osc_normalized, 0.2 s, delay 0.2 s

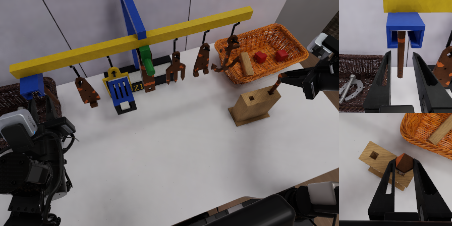R 303 -357 198, 66 35 -66, 46 -89 -1, 21. L 394 228 268, 100 -2 0, -2 -100 0, 25. Camera 89 50 655, 43 -16 -89, -34 -94 0

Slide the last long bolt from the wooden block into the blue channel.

[0.003, 0.001, 0.080, -0.002, -0.006, 0.000, 1.00, 0.000, 0.000, 0.000, 0.000, 0.000, 0.000, 0.46]
